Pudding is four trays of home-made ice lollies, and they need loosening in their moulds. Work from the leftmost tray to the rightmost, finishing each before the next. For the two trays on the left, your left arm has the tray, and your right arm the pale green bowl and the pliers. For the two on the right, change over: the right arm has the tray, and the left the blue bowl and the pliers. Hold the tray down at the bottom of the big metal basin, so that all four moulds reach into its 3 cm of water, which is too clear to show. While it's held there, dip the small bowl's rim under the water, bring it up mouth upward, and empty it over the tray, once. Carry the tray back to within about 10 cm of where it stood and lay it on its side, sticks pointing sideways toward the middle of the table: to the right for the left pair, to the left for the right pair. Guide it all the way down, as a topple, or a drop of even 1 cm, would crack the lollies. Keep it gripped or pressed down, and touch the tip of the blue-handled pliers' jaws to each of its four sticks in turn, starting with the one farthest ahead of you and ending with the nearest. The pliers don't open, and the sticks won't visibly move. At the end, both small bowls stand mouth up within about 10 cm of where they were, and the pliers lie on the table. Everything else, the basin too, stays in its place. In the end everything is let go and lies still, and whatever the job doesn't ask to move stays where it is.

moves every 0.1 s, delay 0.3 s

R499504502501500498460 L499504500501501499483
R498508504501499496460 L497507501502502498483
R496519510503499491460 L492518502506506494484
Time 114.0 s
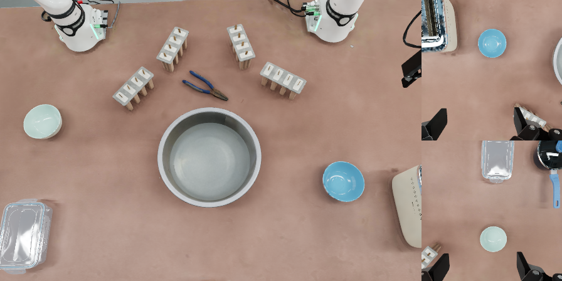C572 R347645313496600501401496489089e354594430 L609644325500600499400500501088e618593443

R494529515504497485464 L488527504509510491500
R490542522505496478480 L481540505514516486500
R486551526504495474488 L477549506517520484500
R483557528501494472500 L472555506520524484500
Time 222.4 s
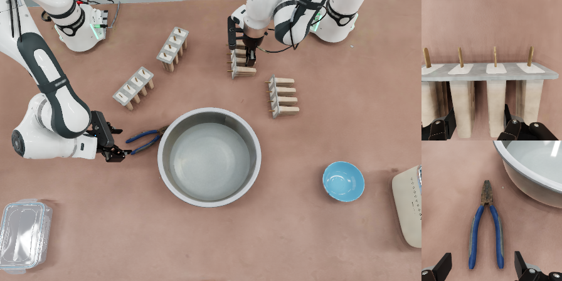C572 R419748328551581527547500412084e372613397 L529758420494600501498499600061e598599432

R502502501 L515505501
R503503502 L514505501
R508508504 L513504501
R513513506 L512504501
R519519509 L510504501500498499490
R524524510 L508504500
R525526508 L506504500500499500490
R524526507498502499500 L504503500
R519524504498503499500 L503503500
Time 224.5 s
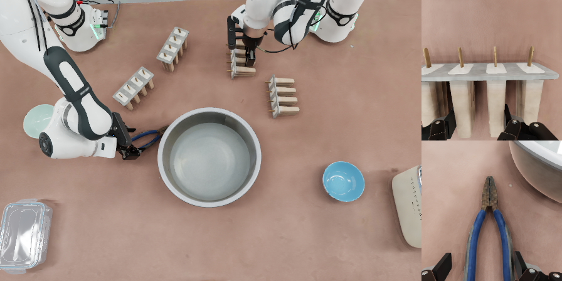C572 R427761335550581530548504412084e377619393 L529758420494600501499499600061e597599432

R503503500 L502503500
R501502501 L502503500
R499500502 L502503500
R499499502 L502503500
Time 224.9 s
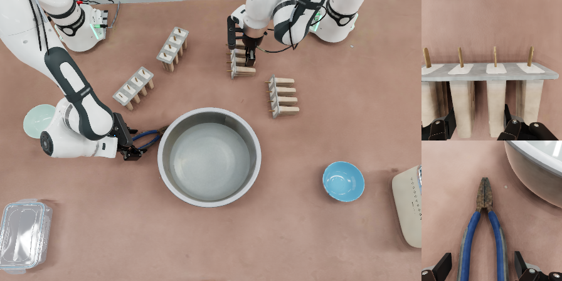C572 R429761333552581528547500412084e377619392 L529758420494600501499499600061e597599432

R499498502 L502503500
R499498502 L502503500
R499498501 L502503500
R500498501 L502503500
R500497501 L502503500
R500497501 L502503500
R500497501 L502503500
R500497501 L502503500
R500497501 L502503500
R500497501 L502503500
R500498501 L502503500
L502503500
L502503500
L502503500
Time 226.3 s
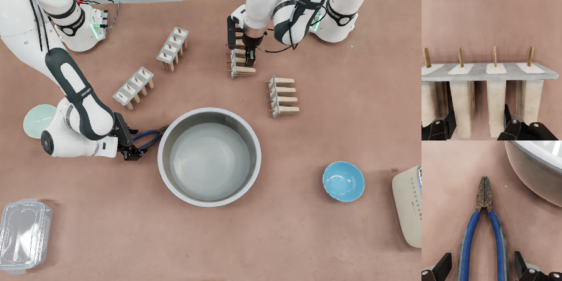C572 R429762334552581527547500412084e377619392 L529758420494600501499499600061e597599432

L502503500
L502503500
R500500499500500500470 L502503500
R500500499500500500470 L502503500
R500500499500500500471 L502503500
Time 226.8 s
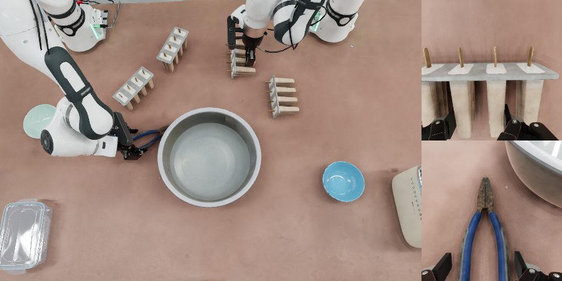C572 R429762334552581527547500412084e377619393 L529758420494600501499499600061e597599432

R500500499500500500488 L502503500
R500500500500500500489 L502503500
R500500500500500500489 L502503500
L502503500
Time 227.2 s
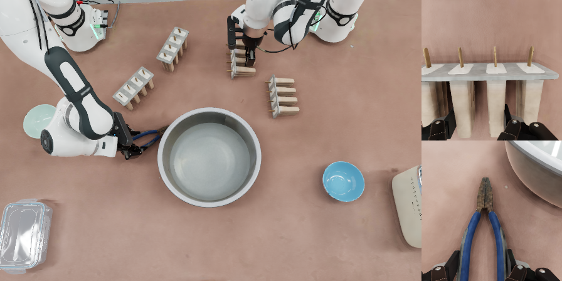C572 R429762334552581527547500411065e377618393 L529758420494600501499499600061e597599432

L502503500
L502503500
L502503500
L502503500
L502503500
R499499499 L502503500
R498498499 L502503500
R495493497 L502503500
R492487496 L502503500
R490476497502501501490 L502503500
R488466499503501501490 L502503500
R493453510506503502490 L502503500
R498444522509504503490 L502503500
R509437535511506505490 L502503500
R518434544511506508490 L502503500
R528437550509506512490 L502503500
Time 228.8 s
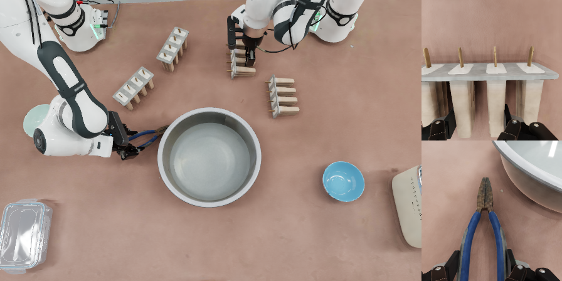C572 R428755333553581526544500410065e376615396 L529758420494600501499499600061e597599432

R534441553507506515490 L502503500
R540451553503504518490 L502503500
R542461549499503521490 L502503500
R544474545495502522490 L502503500
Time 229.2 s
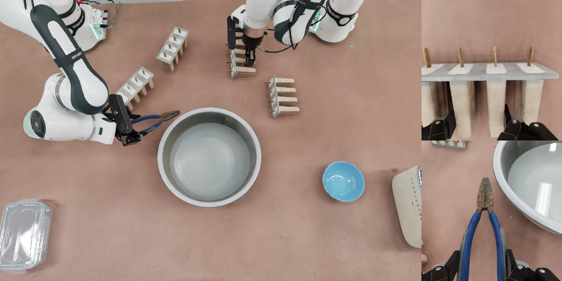C572 R437736345549582531537513408065e374605410 L529758420494600501499499600061e597599432

R545482542492501522490 L502503500
R545490541490500521490 L502503500
R544495541488500520490 L502503500
R542499543487500518490 L502503500
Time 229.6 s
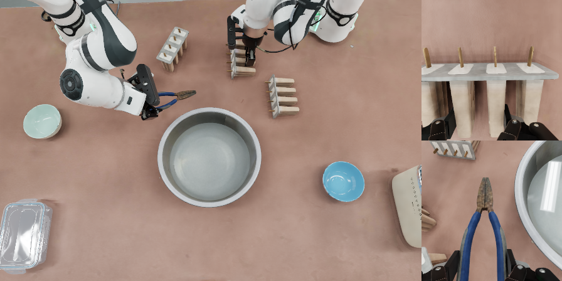C572 R450727359534590529533518407065e375599422 L529758420494600501499499600061e597599432

R540501544487500516490 L502503500
R536502545487500512490 L502503500
R533504545487501509490 L502503500
R526505538488502506490 L502503500
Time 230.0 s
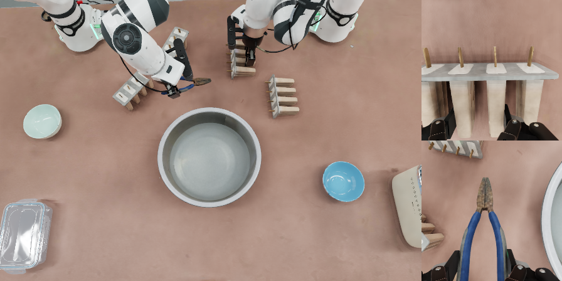C572 R464727376515597519531514406065e379598429 L529758420494600501499499600061e597599432

R520505532489502504490 L502503500
R513503519492502502490 L502503500
R509501509493502501490 L502503500
R505498499495502501490 L502503500
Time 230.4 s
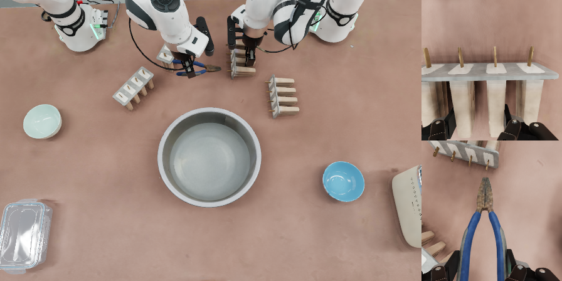C572 R474729393506599508531506405065e383598434 L529758420494600501499499600061e597599432

R503496493496502501490 L502503500
R502495491496502501490 L502503500
R502495491497501500490 L502503500
R502495491497501500490 L502503500
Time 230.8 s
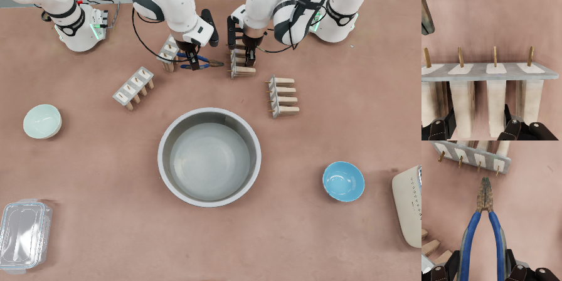C572 R477731399505600504530503405065e384598435 L529758420494600501499499600061e597599432

R502495492497501500490 L502503500
R502495492497501501490 L502503500
R501495494 L502503500
R502496496 L502503500
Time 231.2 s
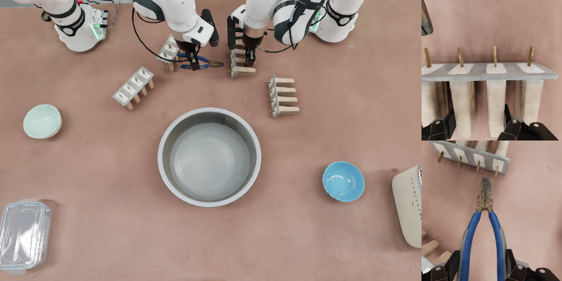C572 R477731398505600503530501405065e384598435 L529758420494600501499499600061e597599432

R501497497 L502503500
R500498498 L502503500
R498499499 L502503500
R498500500 L502503500
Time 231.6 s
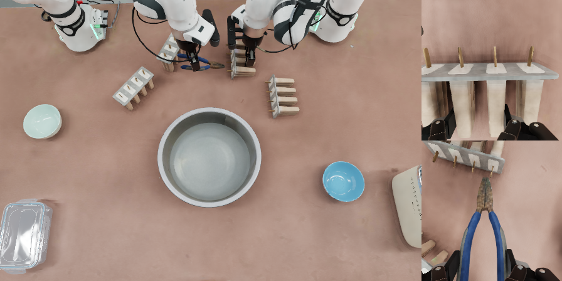C572 R477730397505600501529500404065e384598435 L529758420494600501499499600061e597599432

R498500501 L502503500
L502503500
L502503500
L503503500
